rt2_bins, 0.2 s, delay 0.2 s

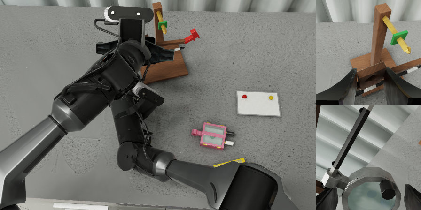R 386 147 104, 94 34 -8, 11 -50 -86, 72. L 413 78 209, 78 -6 -62, -8 -100 0, 29. Camera -1 -5 715, 46 7 -88, 6 -100 -4

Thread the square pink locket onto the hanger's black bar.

0 115 122 130 126 128 130 69 128 128 128 128 128 128 255
